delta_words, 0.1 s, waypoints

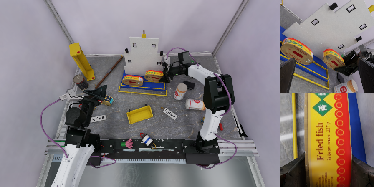R 114 745 537, -87 47 17, 22 5 98, 43. L -226 586 356, 13 -8 99, 60 -79 -14, 84. Camera 857, -3 87 49, 100 3 0

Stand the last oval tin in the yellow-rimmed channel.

R left 2 down 36 near 1 tipnear 2 ccw 4 tipright 2 close 43 L right 0 tipaway 0 close 1
